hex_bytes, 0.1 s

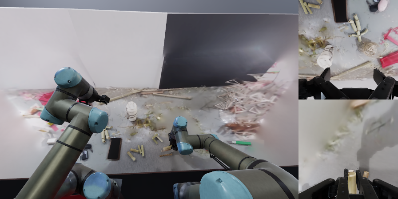R 198 910 414, 0 100 -1, 29 0 -96, 18. L -273 545 504, 1 89 46, -100 -2 5, 88. Camera 962, 2 71 70, 100 -3 0

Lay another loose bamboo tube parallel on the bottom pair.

7B46CF7D48077EC6B3FFF800800800800800800000
